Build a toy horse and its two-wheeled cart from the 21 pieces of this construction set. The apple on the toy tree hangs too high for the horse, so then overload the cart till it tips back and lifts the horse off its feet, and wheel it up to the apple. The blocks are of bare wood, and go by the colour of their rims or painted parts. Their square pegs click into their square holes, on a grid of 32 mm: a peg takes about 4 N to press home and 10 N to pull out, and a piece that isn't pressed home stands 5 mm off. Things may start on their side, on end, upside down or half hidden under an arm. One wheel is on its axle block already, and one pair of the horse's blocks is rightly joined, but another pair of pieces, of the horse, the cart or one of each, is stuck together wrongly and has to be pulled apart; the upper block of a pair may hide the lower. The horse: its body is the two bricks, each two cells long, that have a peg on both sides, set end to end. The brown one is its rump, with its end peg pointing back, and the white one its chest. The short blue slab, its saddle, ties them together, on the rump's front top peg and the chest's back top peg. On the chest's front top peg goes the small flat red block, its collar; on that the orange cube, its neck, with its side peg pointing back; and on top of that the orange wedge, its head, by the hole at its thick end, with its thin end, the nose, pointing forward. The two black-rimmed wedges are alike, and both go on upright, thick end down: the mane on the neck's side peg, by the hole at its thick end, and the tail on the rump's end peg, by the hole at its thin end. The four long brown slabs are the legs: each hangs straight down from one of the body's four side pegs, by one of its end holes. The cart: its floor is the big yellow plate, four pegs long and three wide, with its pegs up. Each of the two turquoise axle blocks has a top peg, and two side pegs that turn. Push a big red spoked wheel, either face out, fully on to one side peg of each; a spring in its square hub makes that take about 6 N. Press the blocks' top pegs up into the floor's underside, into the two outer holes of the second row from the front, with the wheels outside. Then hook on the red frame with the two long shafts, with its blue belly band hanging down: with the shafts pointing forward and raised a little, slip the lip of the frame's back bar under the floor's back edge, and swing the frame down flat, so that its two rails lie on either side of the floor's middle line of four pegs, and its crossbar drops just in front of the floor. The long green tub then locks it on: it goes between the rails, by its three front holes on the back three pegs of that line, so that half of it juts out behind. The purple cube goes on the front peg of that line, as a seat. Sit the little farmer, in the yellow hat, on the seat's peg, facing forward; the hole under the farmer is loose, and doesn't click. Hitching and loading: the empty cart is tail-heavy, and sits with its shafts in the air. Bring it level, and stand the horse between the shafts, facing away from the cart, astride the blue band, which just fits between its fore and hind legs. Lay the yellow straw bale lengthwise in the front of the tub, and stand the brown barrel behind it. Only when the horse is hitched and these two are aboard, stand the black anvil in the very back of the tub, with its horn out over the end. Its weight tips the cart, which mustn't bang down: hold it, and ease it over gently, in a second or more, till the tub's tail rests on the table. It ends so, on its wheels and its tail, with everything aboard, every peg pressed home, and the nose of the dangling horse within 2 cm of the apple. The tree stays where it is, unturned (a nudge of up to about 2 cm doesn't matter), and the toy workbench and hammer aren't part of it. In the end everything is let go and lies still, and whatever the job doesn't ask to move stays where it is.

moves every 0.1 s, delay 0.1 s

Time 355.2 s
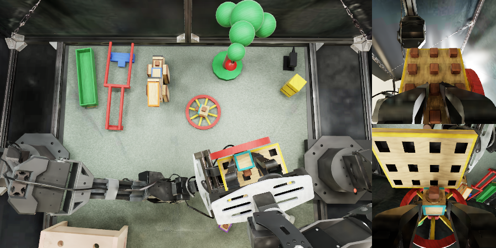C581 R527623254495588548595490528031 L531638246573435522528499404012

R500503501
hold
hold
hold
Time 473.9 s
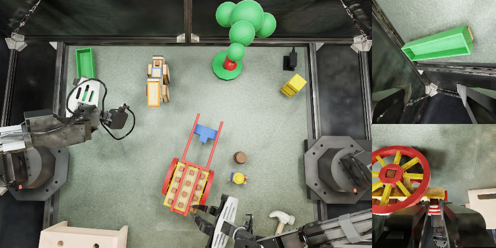C581 R504691220436573523534500594013 L421679304469574560551460576057

L483520523503537525500
L488525518500537526500
L491528514499536527500
L493536507497535526500
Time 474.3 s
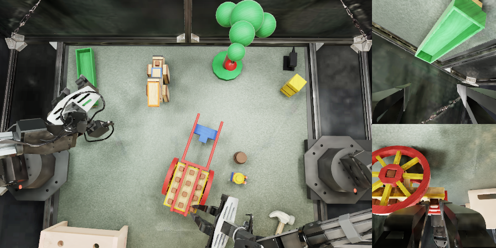C581 R504691220436573523534500594013 L418684311482565574587476542057

L495542503495533526500
L494543500495521519500
L493541500496510513500
L492530500497503508500
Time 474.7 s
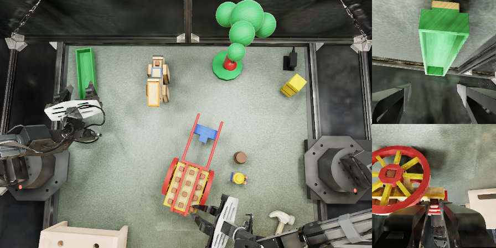C581 R504691220436573523534500594013 L419695312492564576599493516057

L491519500498501507500
L491512499498500506500
L491510499499499505500
L491510499499499505500
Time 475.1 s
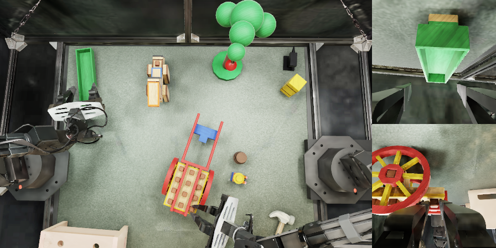C581 R504691220436573523534500594013 L419697312493565576599495514057

L491510499498500506500
L493507500499500504500
L495504500
L497503500
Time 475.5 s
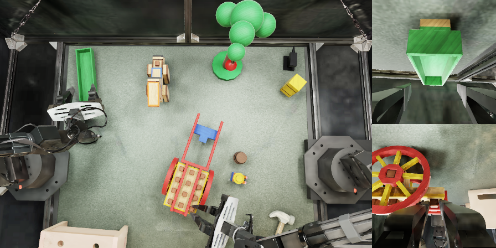C581 R504691220436573523534500594013 L417699312490565575599499514057

hold
hold
hold
hold
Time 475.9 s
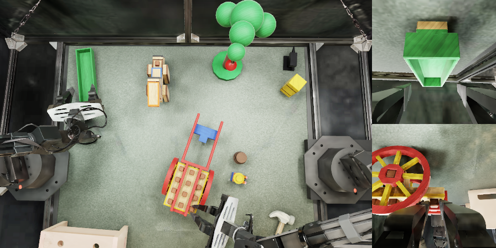C581 R504691220436573523534500594013 L417700312489565575599499514057

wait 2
L501503502
L504505502
L504504502
L504501502
L504504501
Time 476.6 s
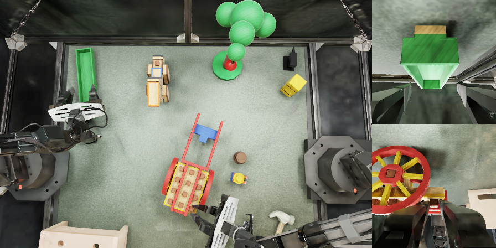C581 R504691220436573523534500594013 L417701312488565575599501515057

L504508501
L504507501
L504507501
L503507501
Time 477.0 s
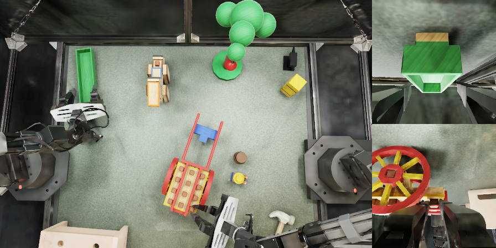C581 R504691220436573523534500594013 L417704312489565575599500515057

L503508501
L502506501
L502505500
L502505500
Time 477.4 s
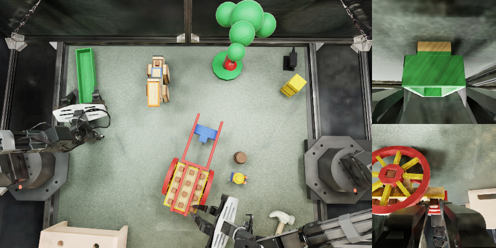C581 R504691220436573523534500594013 L418707312489565575599500515057

L501503500
L502501500
hold
hold
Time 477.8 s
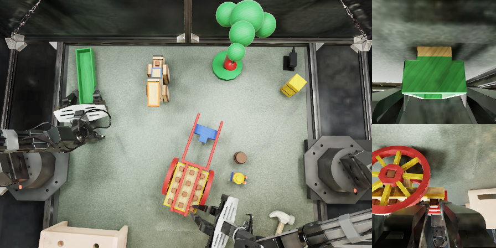C581 R504691220436573523534500594013 L418708312489565575599500515057

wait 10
L501500500500500500460
L500500500500500500460
L500500500500500499460
L500500500500500500460
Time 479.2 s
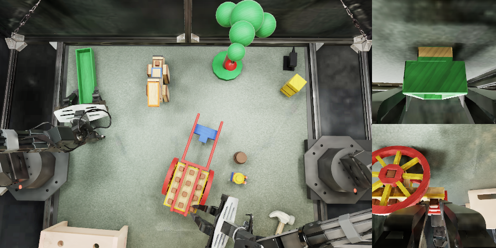C581 R504691220436573523534500594013 L418708312489565575599500515052

L500500500500500500460
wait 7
L500492500
L500484500
L503469504503495496490
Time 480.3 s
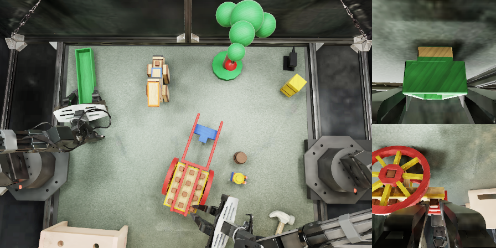C581 R504691220436573523534500594013 L418706312489565575599500515052

L505457508507490491490
L508450509510479484490
L509449508511471479490
L510455502509466477490
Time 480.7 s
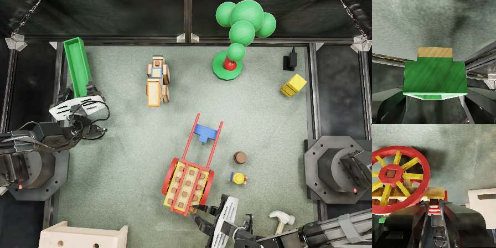C581 R504691220436573523534500594013 L419690315481560577592483536052

L510460496506464475490
L513467487503463475490
L516472481501463475490
L521477473498463476490
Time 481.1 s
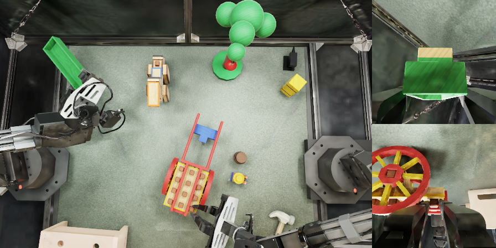C581 R504691220436573523534500594013 L422679311466565568558458570052

L525482467496463476490
L532485459493462478490
L537487455491462479490
L544488448488463481490
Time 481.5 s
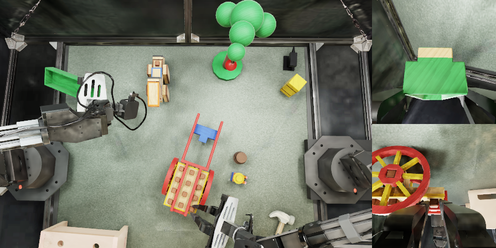C581 R504691220436573523534500594013 L430674300459578547513454588052

L549487444486464482490
L554487440484466485490
L556487440483468487490
L557488440482470491490
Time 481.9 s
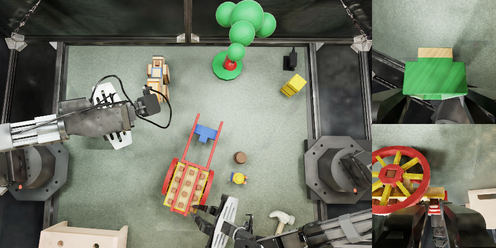C581 R504691220436573523534500594013 L448670277462592509459475588052

L557487440481472493490
L557488440480473496490
L558489441480474498490
L559492441480475501490
